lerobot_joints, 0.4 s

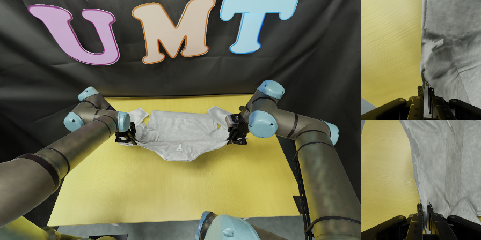R joints 65 -101 116 -98 -80 56, 406 -267 225, -3 22 -98, 99 16 1, 9. L joints 79 -79 110 -111 -122 -250, 461 185 151, -25 -50 -83, 89 -45 0, 9. Camera 15 -21 901, 61 -3 -79, -4 -100 1
{"right_j1.pos": 65.3, "right_j2.pos": -100.9, "right_j3.pos": 115.7, "right_j4.pos": -98.0, "right_j5.pos": -79.8, "right_j6.pos": 56.3, "right_grip.pos": 10, "left_j1.pos": 79.5, "left_j2.pos": -78.6, "left_j3.pos": 110.5, "left_j4.pos": -111.4, "left_j5.pos": -122.3, "left_j6.pos": -249.9, "left_grip.pos": 11}

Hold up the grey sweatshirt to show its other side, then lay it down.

{"right_j1.pos": 64.1, "right_j2.pos": -104.0, "right_j3.pos": 120.1, "right_j4.pos": -99.0, "right_j5.pos": -80.5, "right_j6.pos": 54.6, "right_grip.pos": 0, "left_j1.pos": 78.1, "left_j2.pos": -80.6, "left_j3.pos": 114.4, "left_j4.pos": -113.5, "left_j5.pos": -120.8, "left_j6.pos": -249.5, "left_grip.pos": 0}
